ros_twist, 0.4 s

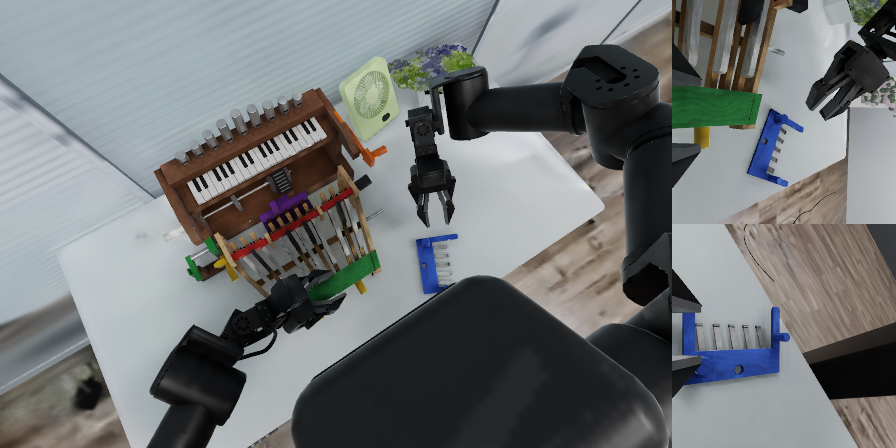R 267 -293 93, -72 14 -68, 44 85 -28, 33. L 255 -19 114, -2 -86 -50, -100 0 3, 44. Camera 163 28 848, 26 -16 -95, -52 -85 0

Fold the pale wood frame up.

right_twist: {linear: {x: 0.000, y: 0.000, z: 0.000}, angular: {x: 0.00, y: 0.00, z: 0.00}}
right_gripper: {position: 0.034}
left_twist: {linear: {x: -0.024, y: 0.066, z: 0.116}, angular: {x: 0.01, y: -0.33, z: -0.12}}
left_gripper: {position: 0.042}
